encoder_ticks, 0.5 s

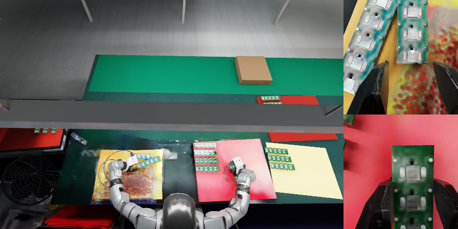R joints -29 -51 -2 35 -2 43 59, 285 -356 50, 37 15 -92, 34 -94 -2, 41. L joints -36 59 -18 48 -6 -8 -75, 289 272 54, 22 -53 -82, -92 -40 2, 49. Camera 57 43 1172, 48 1 -88, 3 -100 1
1717,1473,2029,2447,2030,2538,2721,41,1634,2724,1838,2594,1981,1957,1191,49

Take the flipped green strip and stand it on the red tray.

1717,1479,2022,2467,2023,2521,2714,30,1631,2715,1833,2594,1986,1959,1198,55
